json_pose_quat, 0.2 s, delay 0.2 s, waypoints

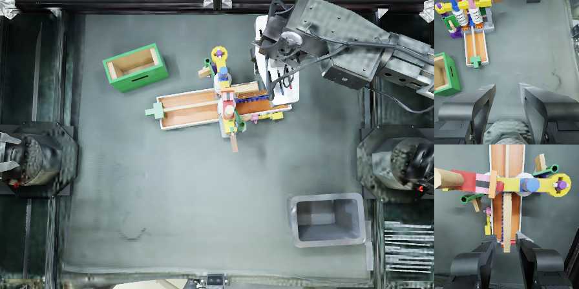R 168 -91 196, 1 3 -100, 98 18 2, 24. L 8 309 319, 0 -69 -73, -100 1 0, 26. Camera -5 -7 717, 7 1 -100, 1 -100 0
{"right": {"position": [0.168, -0.091, 0.196], "rotation": [0.004, -0.638, -0.770, -0.014], "gripper": 0.024}, "left": {"position": [0.008, 0.309, 0.319], "rotation": [0.261, 0.655, -0.659, 0.260], "gripper": 0.026}}

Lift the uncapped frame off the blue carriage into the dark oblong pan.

{"right": {"position": [0.169, -0.092, 0.178], "rotation": [0.000, -0.638, -0.770, -0.003], "gripper": 0.023}, "left": {"rotation": [0.261, 0.654, -0.660, 0.260]}}
